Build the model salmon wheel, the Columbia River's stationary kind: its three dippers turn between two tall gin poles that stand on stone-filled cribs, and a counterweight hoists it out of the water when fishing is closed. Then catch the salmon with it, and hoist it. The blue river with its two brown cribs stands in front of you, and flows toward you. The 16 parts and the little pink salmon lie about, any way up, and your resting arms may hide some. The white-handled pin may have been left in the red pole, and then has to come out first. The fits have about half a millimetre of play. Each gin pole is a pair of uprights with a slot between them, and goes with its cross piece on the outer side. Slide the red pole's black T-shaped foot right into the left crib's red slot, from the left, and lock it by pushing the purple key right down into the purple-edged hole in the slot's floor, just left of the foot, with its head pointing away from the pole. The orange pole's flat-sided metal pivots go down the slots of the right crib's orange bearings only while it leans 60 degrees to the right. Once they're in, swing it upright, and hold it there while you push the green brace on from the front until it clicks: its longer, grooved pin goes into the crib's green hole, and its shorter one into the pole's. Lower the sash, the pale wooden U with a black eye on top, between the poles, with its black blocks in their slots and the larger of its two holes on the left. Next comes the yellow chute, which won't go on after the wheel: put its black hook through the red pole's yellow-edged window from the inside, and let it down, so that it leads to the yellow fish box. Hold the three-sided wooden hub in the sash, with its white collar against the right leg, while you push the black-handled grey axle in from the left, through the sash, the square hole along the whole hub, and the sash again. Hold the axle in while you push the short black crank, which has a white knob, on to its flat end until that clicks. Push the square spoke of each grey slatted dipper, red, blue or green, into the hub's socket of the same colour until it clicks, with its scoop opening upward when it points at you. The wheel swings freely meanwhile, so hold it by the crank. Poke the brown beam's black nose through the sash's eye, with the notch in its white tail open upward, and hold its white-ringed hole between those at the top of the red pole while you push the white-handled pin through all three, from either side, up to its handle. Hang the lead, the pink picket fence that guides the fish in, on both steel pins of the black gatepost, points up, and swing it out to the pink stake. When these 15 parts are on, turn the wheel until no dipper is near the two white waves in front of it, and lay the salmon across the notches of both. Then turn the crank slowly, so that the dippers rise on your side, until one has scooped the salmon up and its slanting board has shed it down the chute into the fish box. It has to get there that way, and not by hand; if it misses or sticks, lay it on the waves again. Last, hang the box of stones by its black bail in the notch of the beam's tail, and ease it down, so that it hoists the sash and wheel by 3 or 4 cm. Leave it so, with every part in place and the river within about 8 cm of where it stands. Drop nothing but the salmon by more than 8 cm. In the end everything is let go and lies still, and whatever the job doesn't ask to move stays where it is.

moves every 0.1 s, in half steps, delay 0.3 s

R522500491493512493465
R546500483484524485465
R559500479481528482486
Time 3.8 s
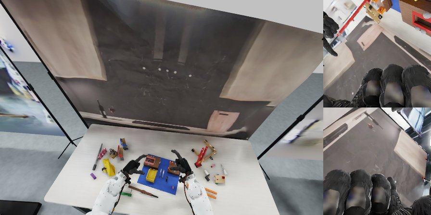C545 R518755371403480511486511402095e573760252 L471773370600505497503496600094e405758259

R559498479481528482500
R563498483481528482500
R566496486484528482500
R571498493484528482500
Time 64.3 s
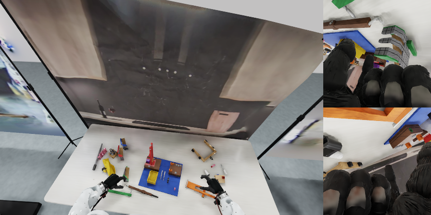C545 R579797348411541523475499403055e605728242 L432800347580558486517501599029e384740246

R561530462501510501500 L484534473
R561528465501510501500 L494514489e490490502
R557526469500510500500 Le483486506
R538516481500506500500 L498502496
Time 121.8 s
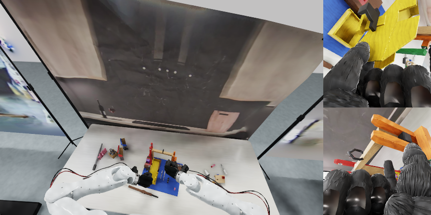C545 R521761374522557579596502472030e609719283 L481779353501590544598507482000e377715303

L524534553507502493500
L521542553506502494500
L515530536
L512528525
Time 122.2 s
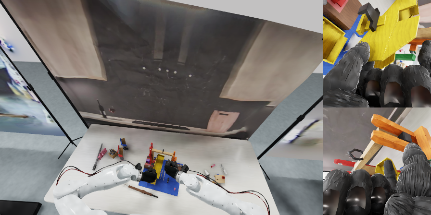C545 R521761374522557579596502472030e609719283 L488781363511584553597502478000e382719308

L509528522
L506530522
L505526518
L506522514
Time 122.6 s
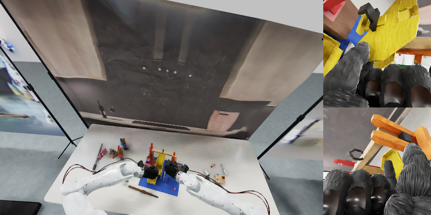C545 R521761374522557579596502472030e609719283 L491787371513582555597500477000e387723312

L506518511
L506516508
L503514508
L503514508
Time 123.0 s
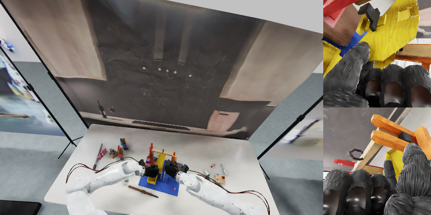C545 R521761374522557579596502472030e609719283 L491791375512583555597500477000e390725314

L503514508
L503512503
L503508500
L503504497
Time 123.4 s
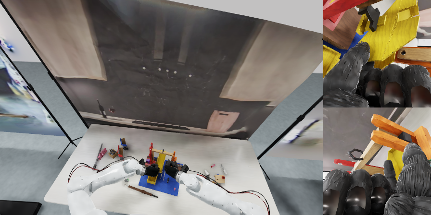C545 R521761374522557579596502472030e609719283 L492793377512583555597500477000e392725315

L503504497
L500504497
L500504497
L501504499
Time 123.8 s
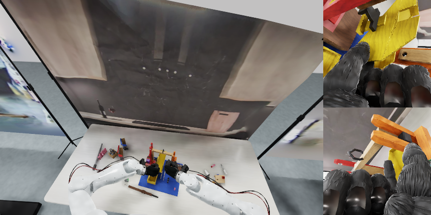C545 R521761374522557579596502472031e609719283 L492794377512583555597500477000e392726315

L501504499
L500504497
L501502496
L501502496
L501504496
L500504497
L500504497
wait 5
L499506501501500499500
L496510504503498500500
L496510502
L497508503500496500500
L496510504
L497508503
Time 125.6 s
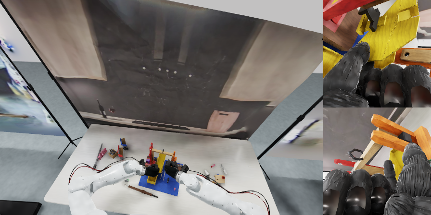C545 R521761374522557579596502472031e609719283 L492795377513582556597500478000e392726315

L494506503
L490504502
L492504500
L489504503
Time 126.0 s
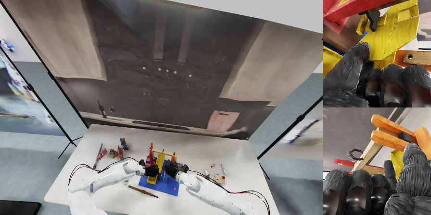C545 R521761374522557579596502472031e609719283 L491796378511582556598500479000e392727315

L487502505501498499500
L487502505
L489502503
L487500505
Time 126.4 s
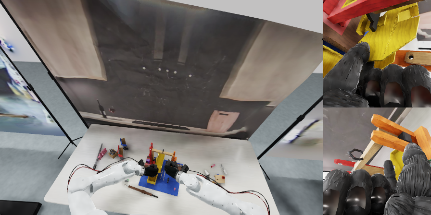C545 R521761374522557579596502472031e609719283 L489797378512582556598500479000e392727314

L489500503
L487500505504500501500
L486500506506500500500
L489500506
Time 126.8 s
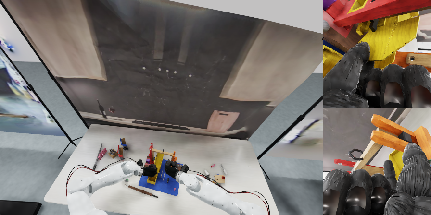C545 R521761374522557579596502472031e609719283 L487797379512582556598500480000e391727313

L492504506511498497500
L490508507520498497500
L489514506517498497500
L492514506514498497500
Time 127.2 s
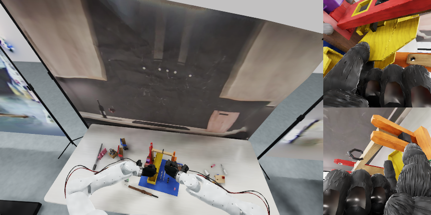C545 R521761374522557579596502472031e609719283 L486798379513580559598500479000e390727312

L493510504507498498500
L493512504503498500500
L499512504
L499512504
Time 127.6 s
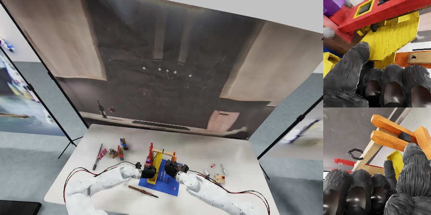C545 R521761374522557579596502472031e609719283 L485800379515572568598499479000e389728311

L500500500
L500500500
hold
hold
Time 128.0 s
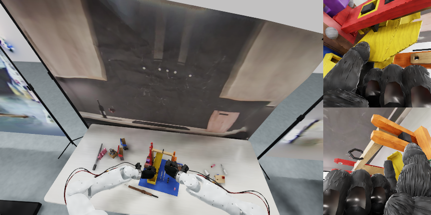C545 R521761374522557579596502472031e609719283 L485801379515571568598499479000e390729311

hold
L499498501493498493500
L499494501486496489500
L497500503491496492500
L497510503
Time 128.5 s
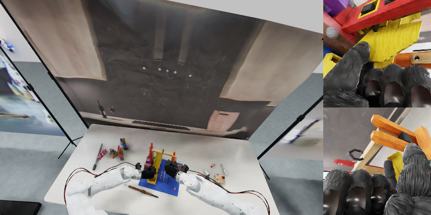C545 R521761374522557579596502472031e609719283 L485801379515572568598498480000e390729310

L496516502
L499514501
L500500500
L500500500
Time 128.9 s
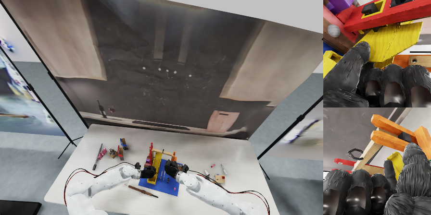C545 R521761374522557579596502472031e609719283 L485802379518574565598493482000e390730310

hold
hold
hold
L500500500496500499500
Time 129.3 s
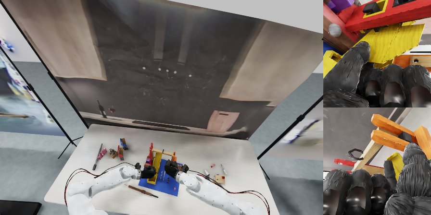C545 R521761374522557579596502472031e609719283 L485803379517574565598493482000e390730310

L500500500490500496500
L499502499487500499500
L499504499487500502500
L500504500493500502500
hold
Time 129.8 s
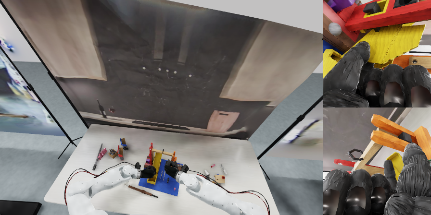C545 R521761374522557579596502472031e609719283 L485802379519577561598490482000e391730310

hold
L500500500
hold
hold
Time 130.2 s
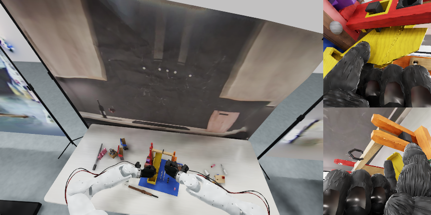C545 R521761374522557579596502472031e609719283 L485803379518579558598490483000e391730311

hold
L500500500500500500518
L500498500500500500518
L500498500500500500512
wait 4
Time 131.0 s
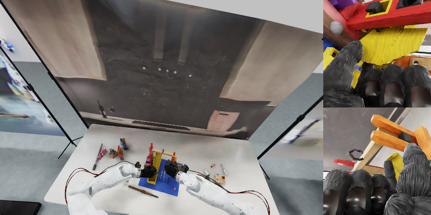C545 R521761374522557579596502472031e609719283 L485803379518579558598490483014e391730311

hold
L502484504497500500500
L503470508493500502500
L506458514492500500500
L506458514492500500500
L507458513493500502500
L506458511493500502500
L506458511493500502500
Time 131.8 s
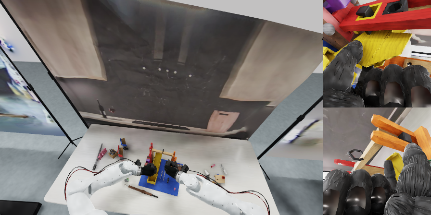C545 R521761374522557579596502472031e609719283 L485798380517583553598490484014e390727312

L505460513492500503500
L504474510
L504486507
L504498498
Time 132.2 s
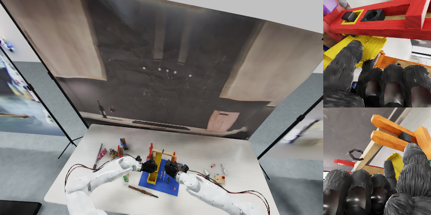C545 R521761374522557579596502472031e609719283 L486790382515586548598491485014e390725314

hold
hold
L501500499499500499484
L501500499499500499484
hold
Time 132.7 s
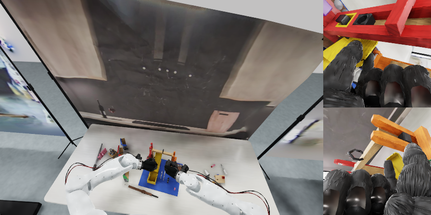C545 R521761374522557579596502472031e609719283 L486788383515587547598491485014e390723315

hold
hold
hold
hold
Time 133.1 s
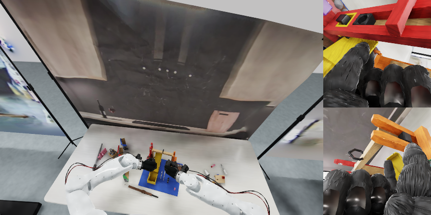C545 R521761374522557579596502472031e609719283 L486788383515587547598491485000e390723315

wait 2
L501502501496500499500
L500504503489500497500
L499506504487500499500
L497510506490500502500
L500500500500500500500
L500500500500500500500
L499500499
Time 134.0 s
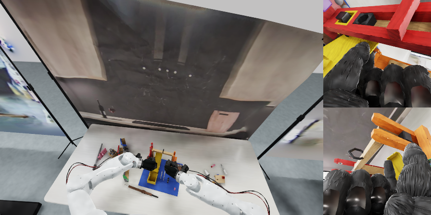C545 R521761374522557579596502472031e609719283 L487788383518590540598488485000e391724316

hold
hold
hold
L499502499496500502500
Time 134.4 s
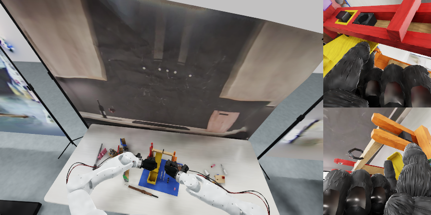C545 R521761374522557579596502472031e609719283 L487788383518590540598487485000e392724316

L499504501494500503500
L500506503493500502500
L500508503493500502500
L500500500500500500500
L500500500500500500500
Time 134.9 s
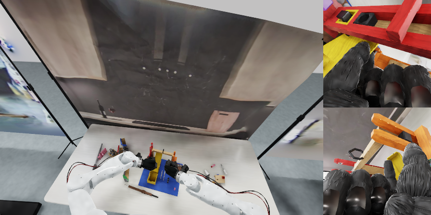C545 R521761374522557579596502472031e609719283 L487788383517591537598487485000e392723317

hold
hold
hold
hold
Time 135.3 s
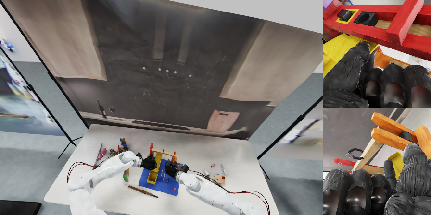C545 R521761374522557579596502472031e609719283 L487788383518592536598487485000e392723317

L499502501
L499504501
L497504503
L497506503
L497506503
L496506504
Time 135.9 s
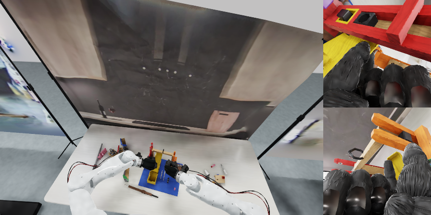C545 R521761374522557579596502472031e609719283 L487788383518592535598487485000e393723317

L496508504
L496508504
L500500500500500500500
hold
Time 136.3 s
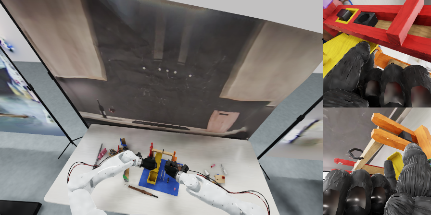C545 R521761374522557579596502472031e609719283 L487788383519592535598486485000e393723317

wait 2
L499500499
L497498497
L497498497500500497500
L496498499500500494500
L496500499498500493500
L496502499497500494500
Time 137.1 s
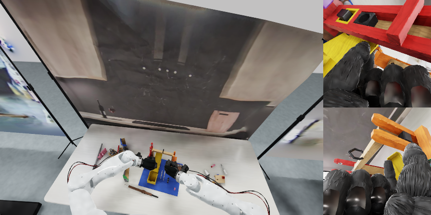C545 R521761374522557579596502472031e609719283 L487787383519592535598486485000e393723317

L496506499
L497508500498500496500
L497506500
L499504499
